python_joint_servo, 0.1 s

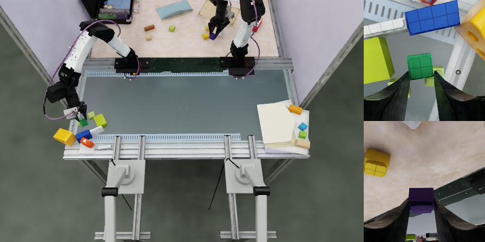R joints 28 84 55 -67 -5 70, 150 -171 74, -15 4 -99, -67 -74 7, 32. L joints 143 113 82 -33 -32 -46, -393 516 63, -61 -20 -76, -29 96 -1, 32. Camera -1045 17 1318, 45 0 -89, -1 -100 -1
right.servo_j([0.487, 1.463, 0.954, -1.177, -0.091, 1.216])
right.gripper.move(0.032)
left.servo_j([2.488, 1.974, 1.425, -0.579, -0.553, -0.807])
left.gripper.move(0.032)

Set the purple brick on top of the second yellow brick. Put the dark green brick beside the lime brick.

right.servo_j([0.530, 1.568, 1.167, -1.230, -0.075, 1.304])
right.gripper.move(0.020)
left.servo_j([2.443, 1.645, 1.269, -0.798, -0.436, -0.633])
left.gripper.move(0.019)
